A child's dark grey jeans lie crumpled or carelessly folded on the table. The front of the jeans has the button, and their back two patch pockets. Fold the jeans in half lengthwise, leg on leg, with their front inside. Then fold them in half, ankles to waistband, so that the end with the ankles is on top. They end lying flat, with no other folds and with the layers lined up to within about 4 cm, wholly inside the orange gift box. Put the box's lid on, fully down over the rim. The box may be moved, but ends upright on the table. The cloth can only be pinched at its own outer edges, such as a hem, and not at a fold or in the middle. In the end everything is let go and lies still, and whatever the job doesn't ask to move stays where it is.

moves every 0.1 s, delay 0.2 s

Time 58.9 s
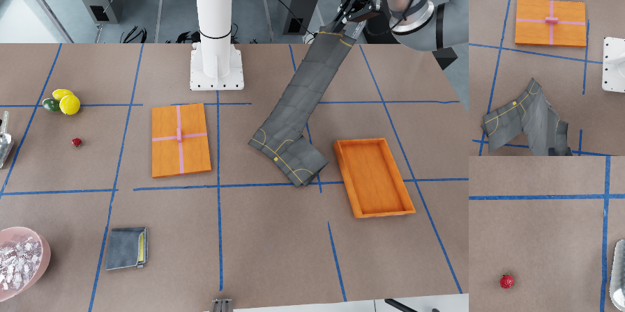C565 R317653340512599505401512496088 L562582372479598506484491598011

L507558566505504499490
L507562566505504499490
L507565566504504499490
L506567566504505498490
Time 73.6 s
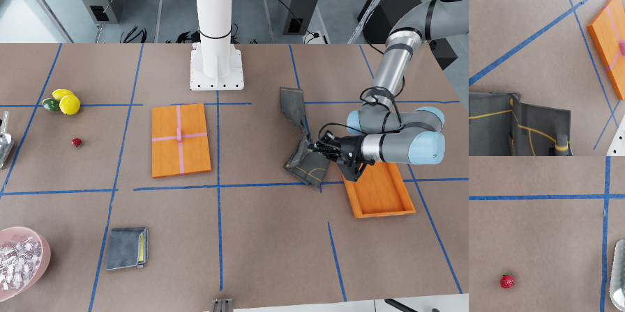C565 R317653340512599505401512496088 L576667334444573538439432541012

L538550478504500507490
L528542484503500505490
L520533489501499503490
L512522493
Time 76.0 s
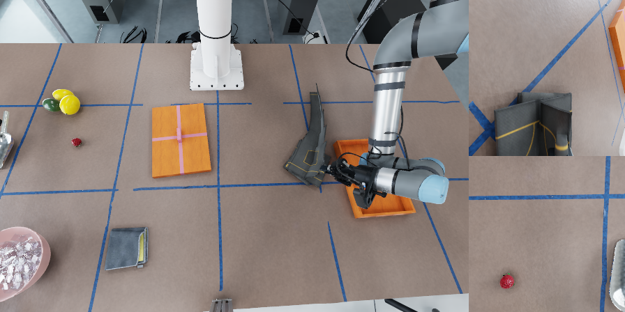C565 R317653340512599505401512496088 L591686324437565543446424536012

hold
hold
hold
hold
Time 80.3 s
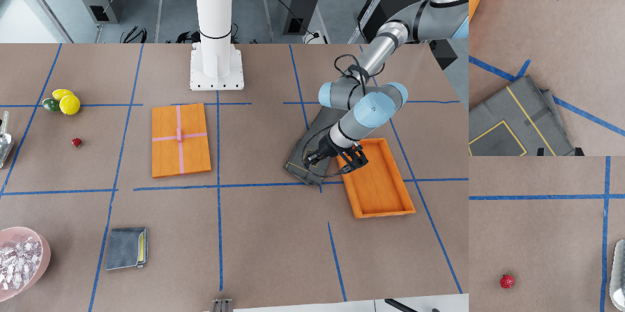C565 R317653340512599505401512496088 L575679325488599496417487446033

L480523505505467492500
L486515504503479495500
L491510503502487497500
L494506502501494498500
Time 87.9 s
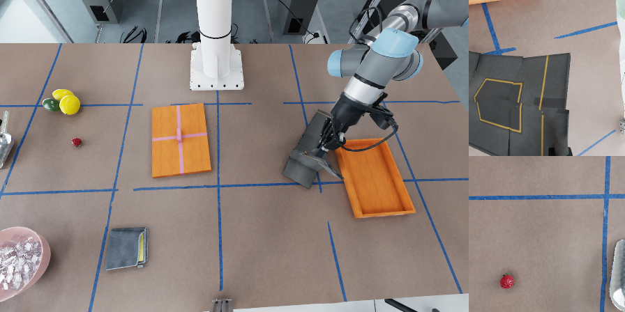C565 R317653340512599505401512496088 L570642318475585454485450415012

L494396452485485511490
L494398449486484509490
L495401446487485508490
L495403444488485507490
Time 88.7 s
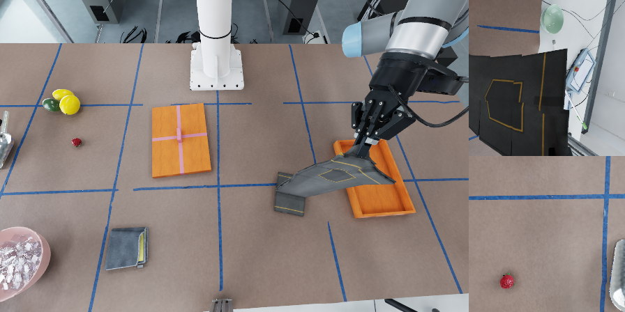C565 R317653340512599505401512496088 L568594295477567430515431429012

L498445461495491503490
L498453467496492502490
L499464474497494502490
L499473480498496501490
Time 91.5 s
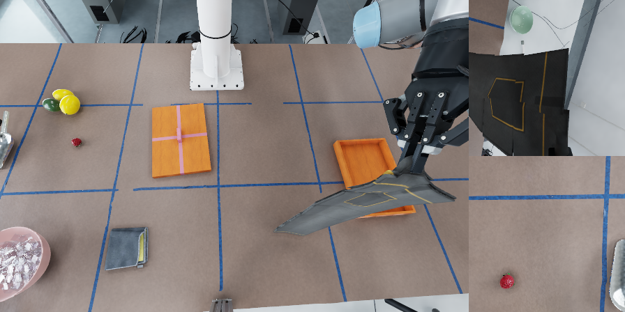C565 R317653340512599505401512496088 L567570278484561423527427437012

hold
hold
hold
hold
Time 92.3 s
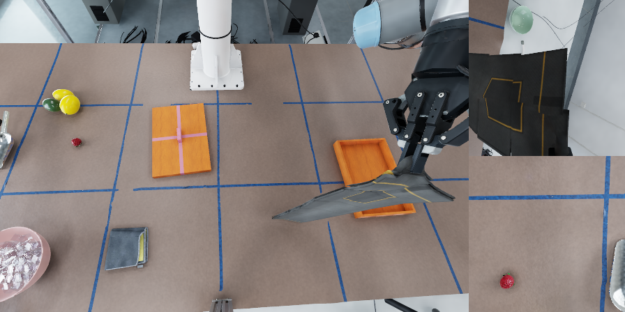C565 R317653340512599505401512496088 L567570278484561423527427437012

hold
hold
hold
hold
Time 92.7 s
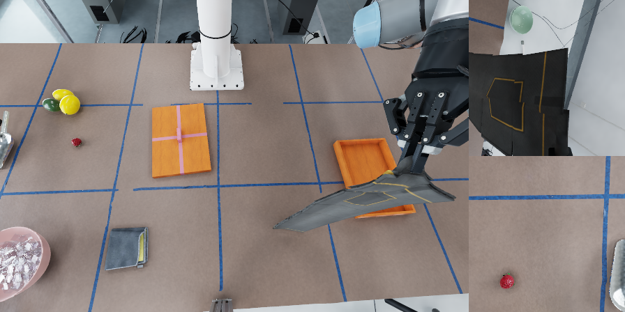C565 R317653340512599505401512496088 L567570278484561423527427437012

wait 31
L499503503
L499505505
L499511511
L499517516
L499525524
L499532531
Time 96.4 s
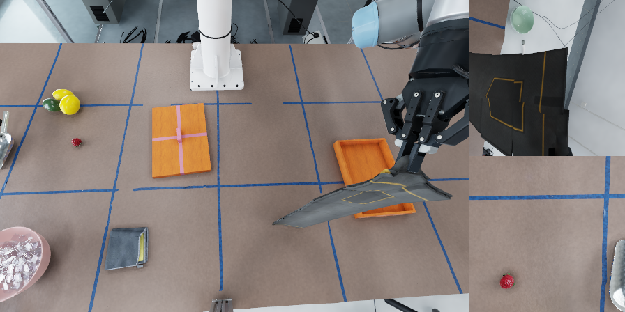C565 R317653340512599505401512496088 L566571279484561423527427437012

L499539539
L498544545499501500490
L498546553
L497546559
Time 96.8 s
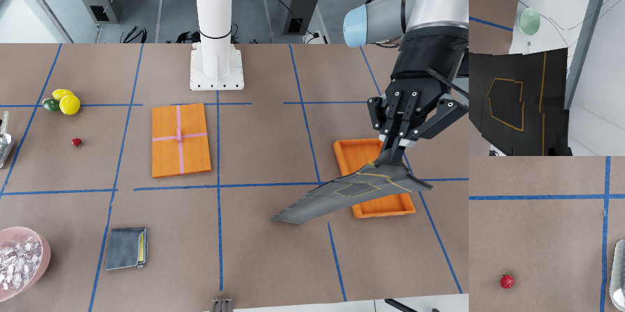C565 R317653340512599505401512496088 L566578285484561423527427437012

L497544569
L497541576
L497540584
L496539589
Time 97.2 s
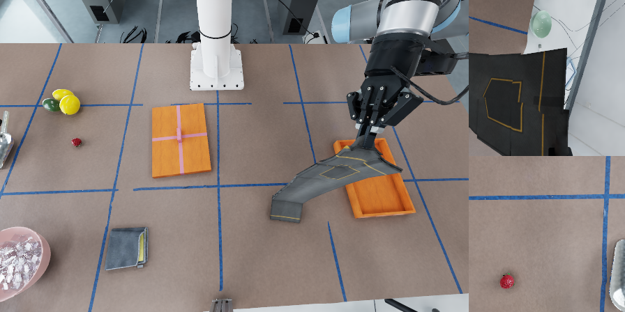C565 R317653340512599505401512496088 L565589299484561422527427437012

L496542592
L497545592
L497551590500500499490
L497556588
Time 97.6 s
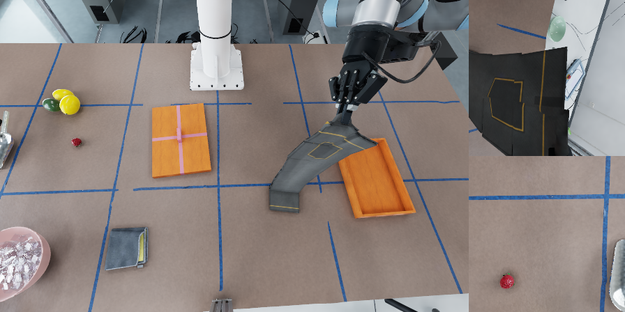C565 R317653340512599505401512496088 L564600319484561422527427437012

L497561586
L497565584500500498490
L497567583
L497569582
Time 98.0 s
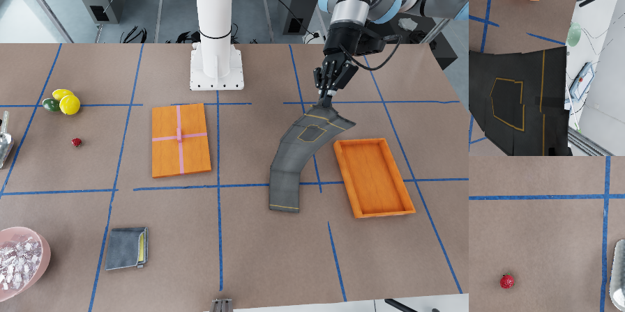C565 R317653340512599505401512496088 L563614340484561422526427437012

L497570581500500497490
L497571580500500496490
L497573579500500495490
L498575578500500493490
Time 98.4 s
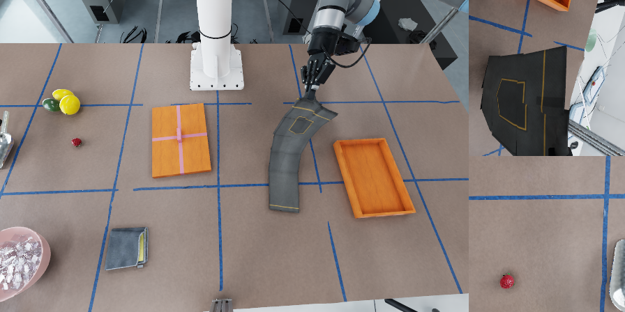C565 R317653340512599505401512496088 L562630360486562423525426437012

L498576577500500491490
L498576577499500489490
L498577576498500488490
L498577576497501486490
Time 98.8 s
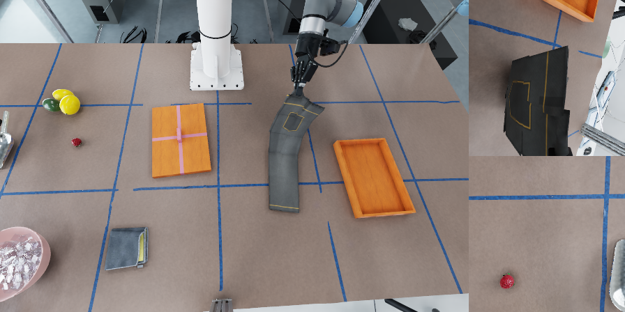C565 R317653340512599505401512496088 L561648379489563423521426437012

L498576575495501486490
L497575574493500486490
L497569569491500487490
L497564564490500488490
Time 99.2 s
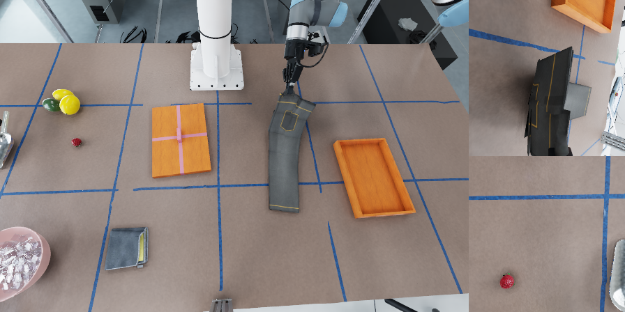C565 R317653340512599505401512496088 L561667397496562422513422438012

L497554554490500491490
L497545546490501493490
L498533534492501495490
L498524525493501497490
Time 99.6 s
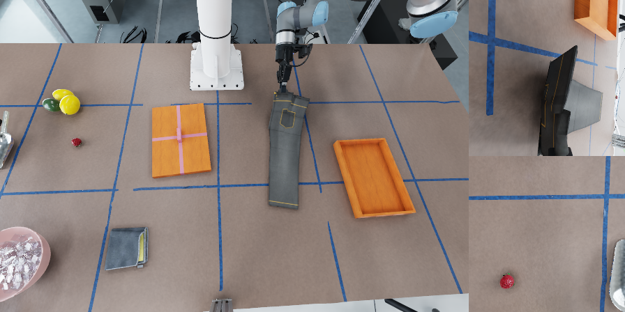C565 R317653340512599505401512496088 L561683412503556417505417444012

L499515516495500498490
L500509509497500499490
L500504505
L500502502
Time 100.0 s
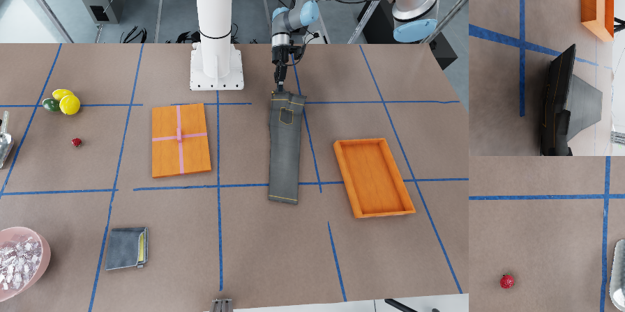C565 R317653340512599505401512496088 L560690419504551414502414449012

hold
hold
hold
hold
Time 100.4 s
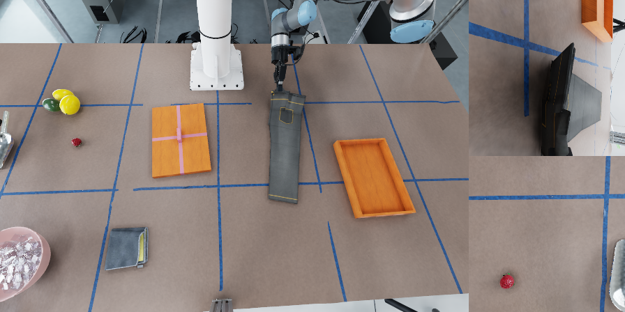C565 R317653340512599505401512496088 L560691420504550413502413450012

hold
L500500500500500500521
L500499501500500500521
L500492504500500500521
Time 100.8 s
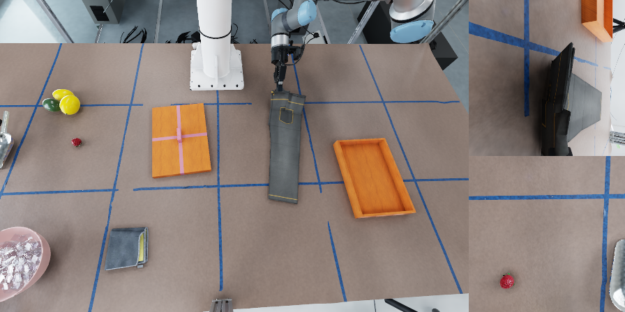C565 R317653340512599505401512496088 L560691420504550413502413450012

L500485507500500500521
L499470508501500500512
L499458509
L499453496506501500500
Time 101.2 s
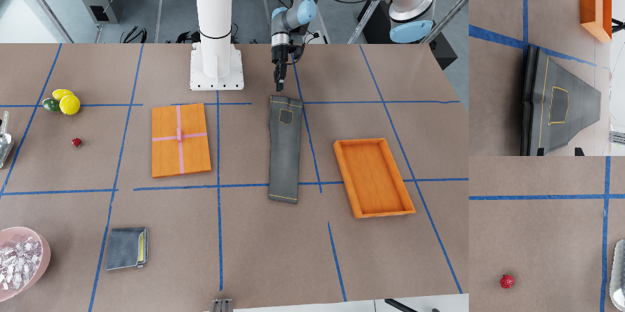C565 R317653340512599505401512496088 L560689421504550413502413450033

L499451483509502500500
L500463463514502500500
L499474459513502500500
L499484441517503500500
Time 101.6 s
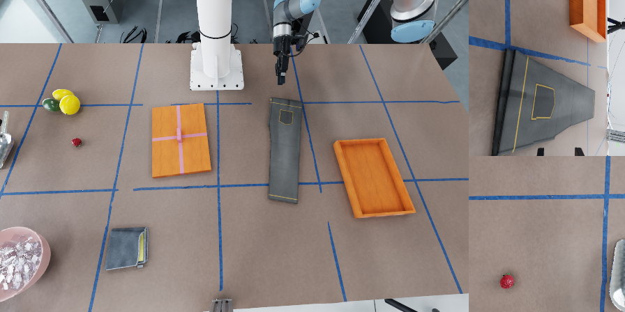C565 R317653340512599505401512496088 L560679421504553415501415447033

L499493425521504500500
L499499409524505500500
L498503397527506500500
L497505390529507500500
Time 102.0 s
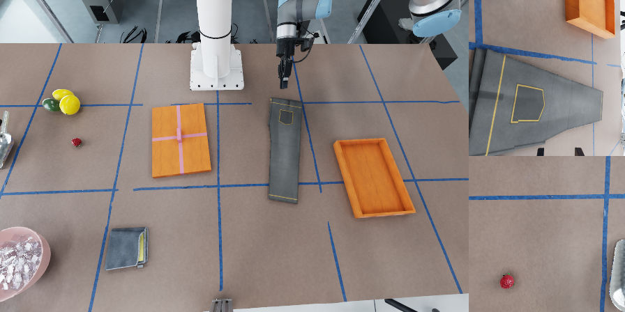C565 R317653340512599505401512496088 L560675408504564424500424435033

L495505387529508501500
L495504385530508501500
L496504384530507501500
L497503384530507501500
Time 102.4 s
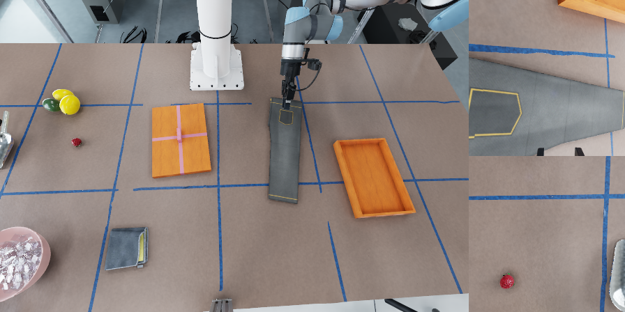C565 R317653340512599505401512496088 L560678383503581441496441419033

L498503383530506500500
L499503383530506500500
L499504383530506500500
L500504384529505500500
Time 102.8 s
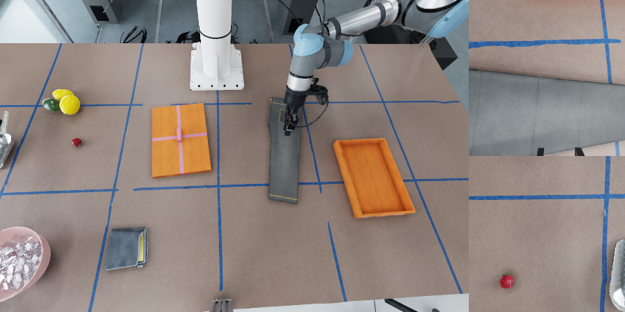C565 R317653340512599505401512496088 L559680356500593463491463407033

L500508386526505500500
L500513388523504500500
L500518399517503500500
L500522409513503500500
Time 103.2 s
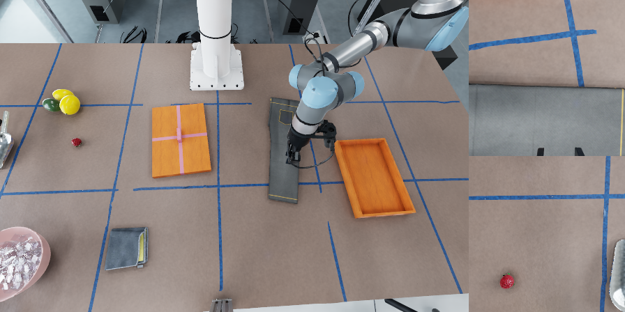C565 R317653340512599505401512496088 L559683328500599487486487402033

L500520429508502500500
L500518445504502501500
L500511464
L501506478
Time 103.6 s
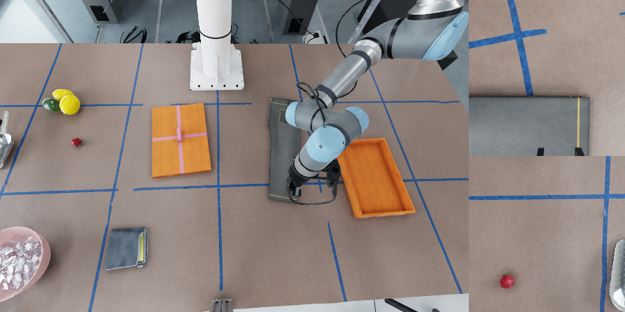C565 R317653340512599505401512496088 L559689307500600499484499401033

L501502488
L500500493
L500499496
L500499497
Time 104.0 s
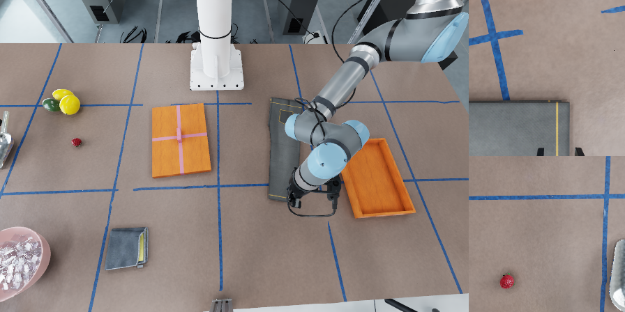C565 R317653340512599505401512496088 L559691300500600500483500401033

L500498498
L500499499
L500499499
hold
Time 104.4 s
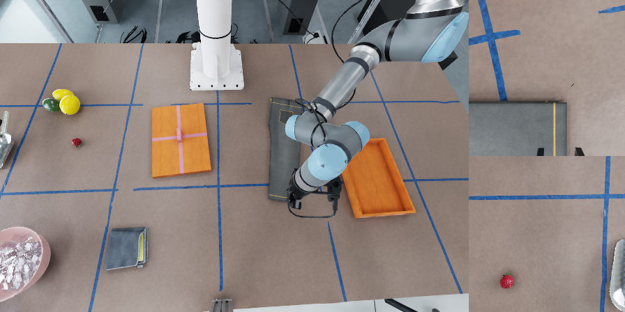C565 R317653340512599505401512496088 L559691300500600500483500401033

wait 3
L501505501
L501511502
L502522503500499499500
L502532504
L501536505
L500536504
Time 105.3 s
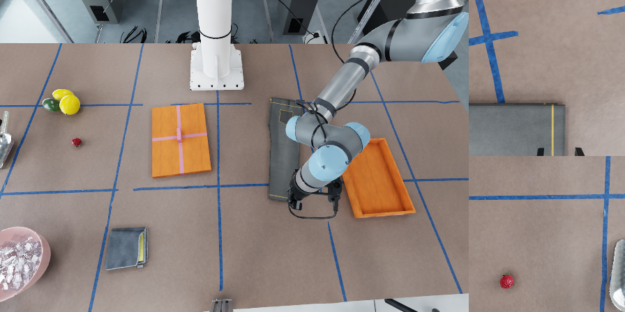C565 R317653340512599505401512496088 L560693299500600500483500401033

L499529503
L499522503
L499515502
L498509502
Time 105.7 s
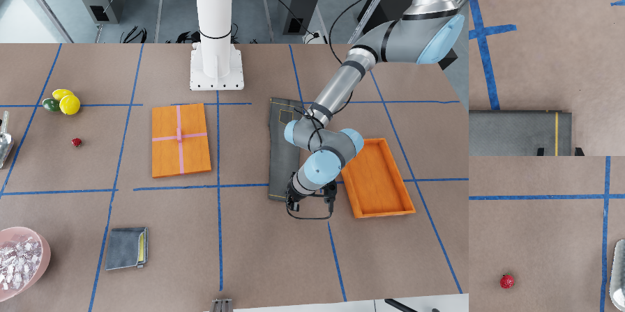C565 R317653340512599505401512496088 L560701300500600500484500401032

L498506502
L498504502
L498503502
L498502502
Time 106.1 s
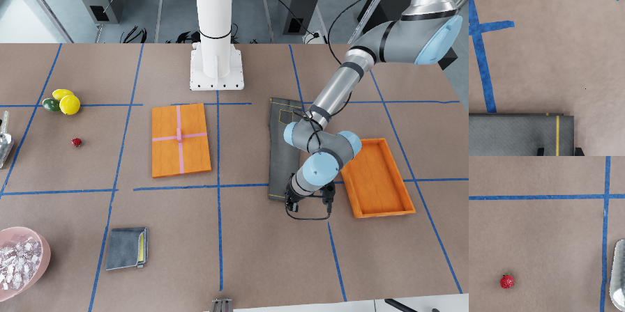C565 R317653340512599505401512496088 L560703300500600500484500401032

L499501501
hold
hold
L500500501501500500468
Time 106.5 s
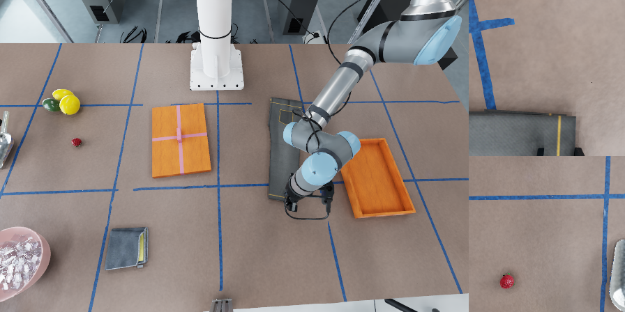C565 R317653340512599505401512496088 L560704300500600500484500401032

L500500500501500500468
L500500500500500500468
hold
L503499501500499500476
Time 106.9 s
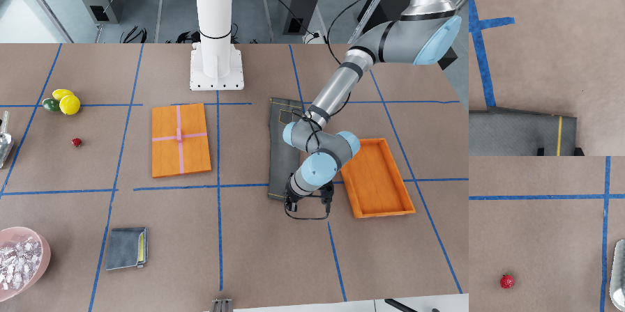C565 R317653340512599505401512496088 L559704300500600500484500401028

L503499501500500500479
L502499501500500500480
L502499500500500500481
L502499500500500500484
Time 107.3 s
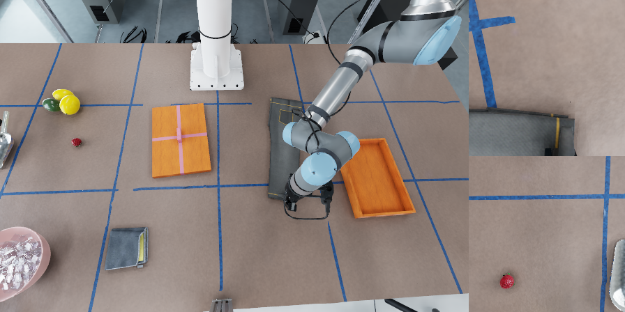C565 R317653340512599505401512496088 L559703300500600500484500401018

L502499500500500500487
L502499500500500500488
L502499500500500500488
hold
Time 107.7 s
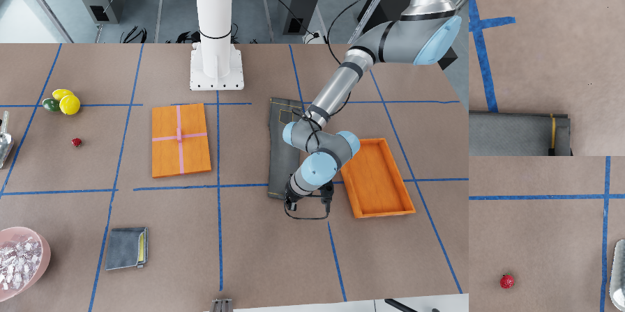C565 R317653340512599505401512496088 L560703300500600500484500401012

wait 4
L501496499
L500493500498499500490
L500486503496499499490
L500480504494499499490
L501470506491499499490
L502463508489500499490
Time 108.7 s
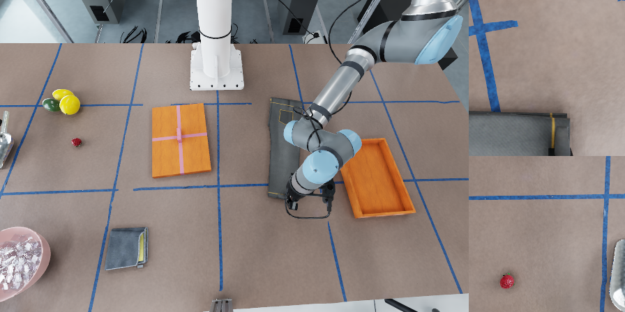C565 R317653340512599505401512496088 L560702301500600499484499401012

L503453510486500499490
L505445511484499499490
L507434512482499499490
L508426512480499499490
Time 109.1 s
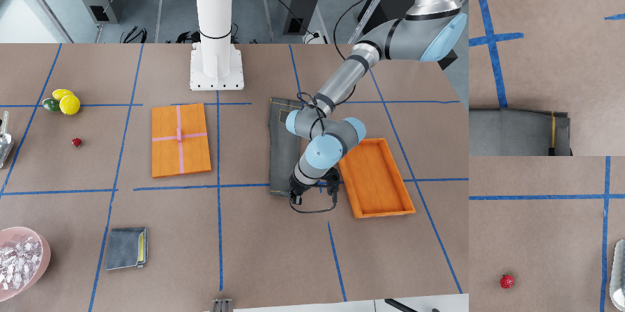C565 R317653340512599505401512496088 L561693302501599490485490402012

L511415513478499498490
L513407513476499498490
L515399513474499497490
L517394513473498497490
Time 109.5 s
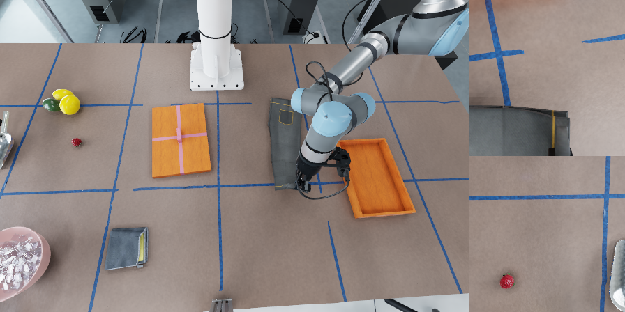C565 R317653340512599505401512496088 L563676304503597474485475404012

L520390511474498497490
L522389509475498497490
L525388506477498497490
L528388503478498497490
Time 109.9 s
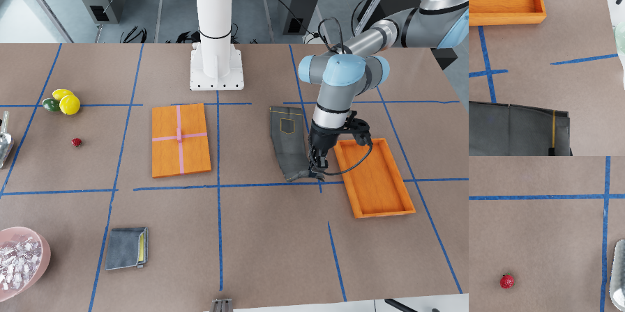C565 R317653340512599505401512496088 L567651307505589454486455412012

L530389500480497497490
L531390499482497497490
L532391496484497497490
L534392495485497497490
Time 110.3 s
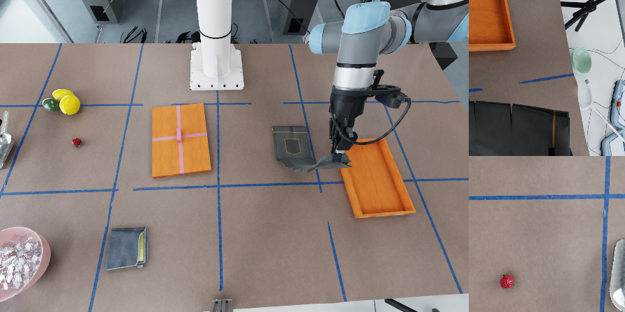C565 R317653340512599505401512496088 L574625307509579439486440421012

L537397491488496497490
L540401488489496498490
L546410483491496498490
L550417479493497498490
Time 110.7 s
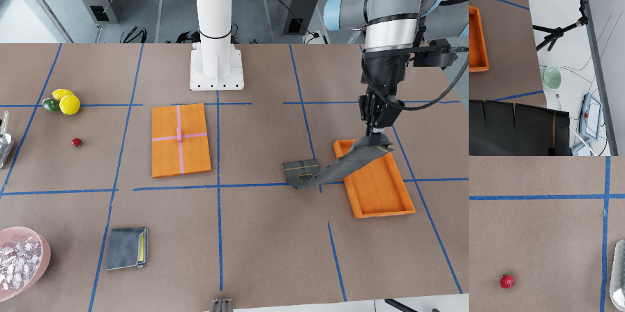C565 R317653340512599505401512496088 L582599306512570430487431429012

L556428474495497498490
L561436471496497499490
L567447467497497499490
L570455464497497499490
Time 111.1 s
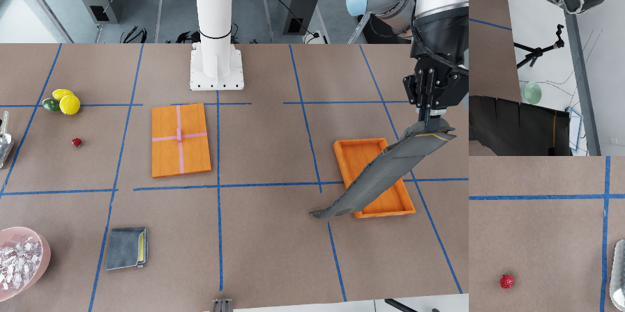C565 R317653340512599505401512496088 L594579301516565426487427433012

L571465463498498499490
L571473463
L569483464499498500490
L567490465
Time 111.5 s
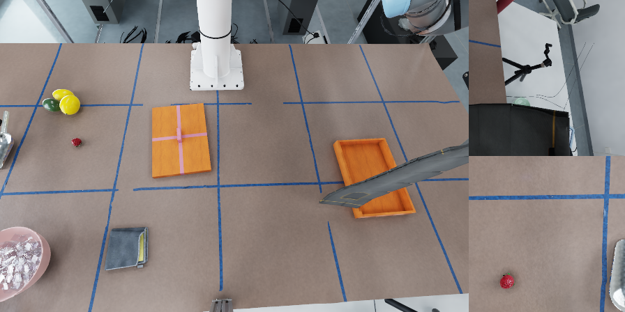C565 R317653340512599505401512496088 L611568293518564425488426434012

L562496468
L556499470
L548501475
L541502478
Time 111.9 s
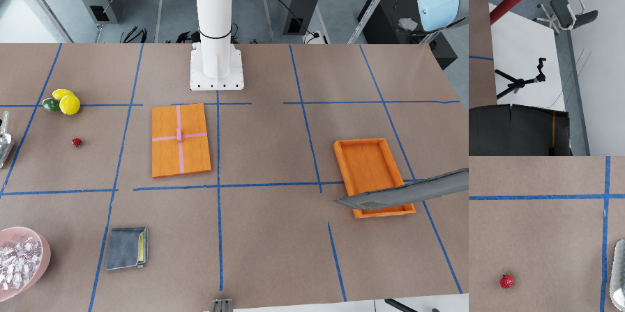C565 R317653340512599505401512496088 L627564285519563425489425435012

L531502483
L524502487
L516502491
L509501495
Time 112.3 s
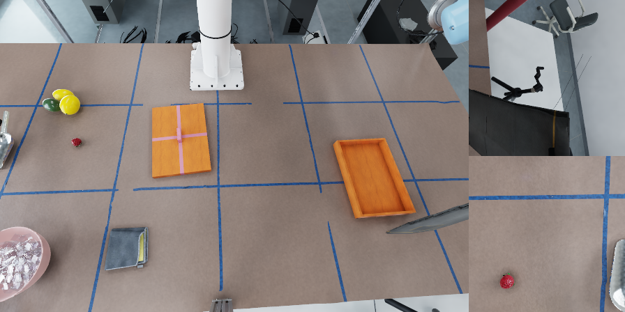C565 R317653340512599505401512496088 L637564279520563425490425435012

L505501497
L502501498
hold
hold
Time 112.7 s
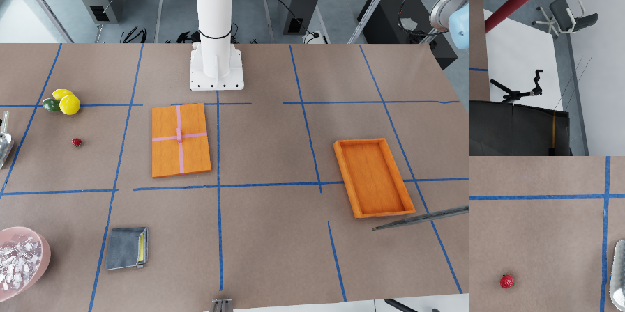C565 R317653340512599505401512496088 L640565278520563425490425435012

hold
hold
hold
hold
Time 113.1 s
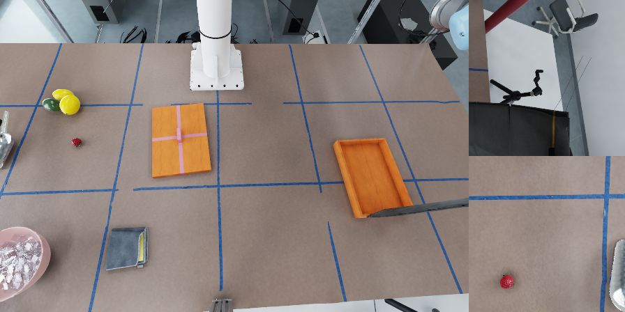C565 R317653340512599505401512496088 L640565277520563425490425435012

hold
hold
hold
hold
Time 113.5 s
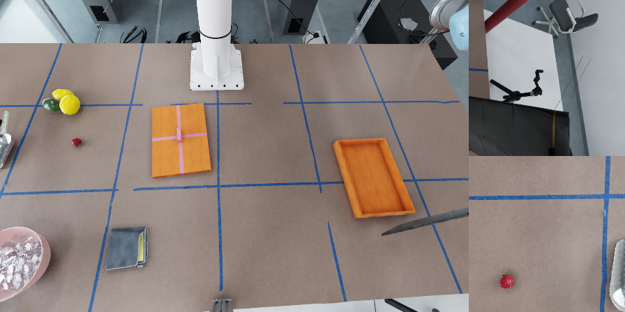C565 R317653340512599505401512496088 L640565277520563425490425435012

hold
hold
hold
hold
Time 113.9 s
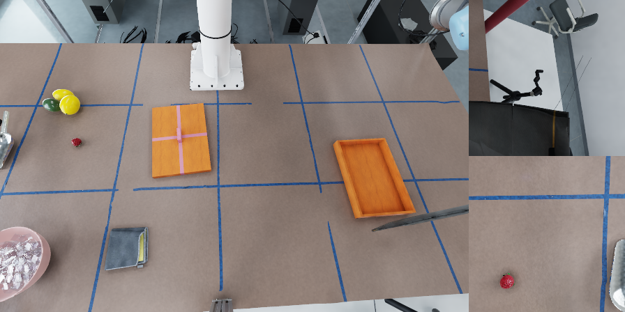C565 R317653340512599505401512496088 L640565277520563425490425435012

hold
hold
hold
hold
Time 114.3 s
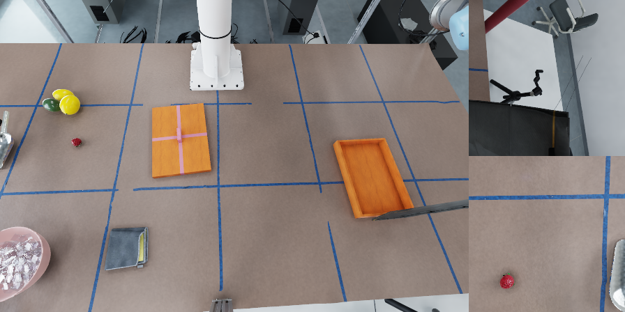C565 R317653340512599505401512496088 L640565277520563425490425435012

hold
hold
hold
hold
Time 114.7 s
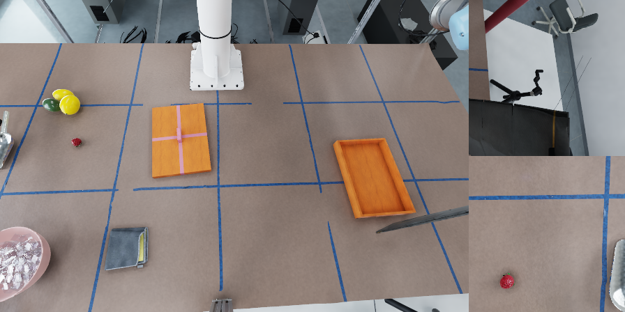C565 R317653340512599505401512496088 L640565277519563425490425435012

hold
hold
hold
hold
